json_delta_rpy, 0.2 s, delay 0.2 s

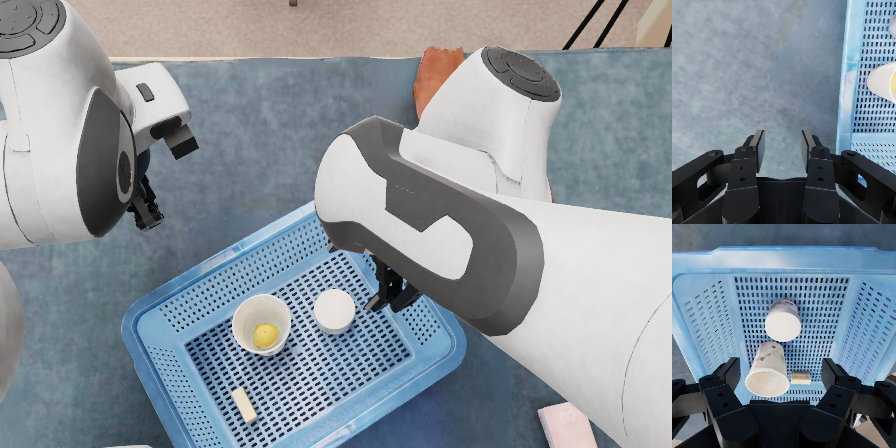R 298 26 156, -26 33 -91, -78 -63 0, 72. L 345 279 175, 0 0 -100, -78 -63 0, 33. Camera 81 20 891, 35 5 -94, 13 -99 0

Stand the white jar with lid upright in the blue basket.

{"left": {"grip": 0.38}}
